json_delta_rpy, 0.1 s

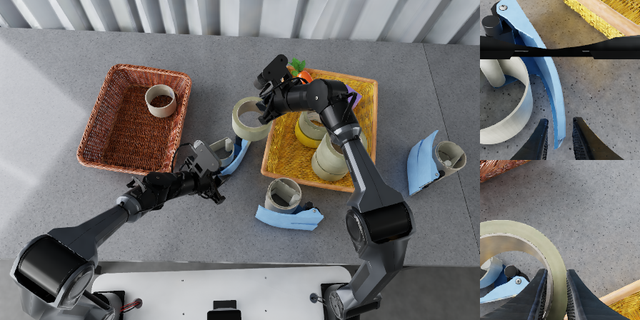R 462 -106 161, 42 47 -78, 75 -66 0, 14. L 319 -1 39, 42 -64 -64, -82 -58 4, 21. Camera -2 -1 868, 40 -5 -92, -4 -100 4

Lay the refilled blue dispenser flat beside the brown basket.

{"right": {"position": {"x": -3.3, "y": 12.4, "z": -6.3}, "rotation": {"roll": -0.1, "pitch": 0.1, "yaw": 1.9}, "grip": 0.00}, "left": {"rotation": {"roll": 0.1, "pitch": 0.2, "yaw": -0.1}, "grip": 0.20}}
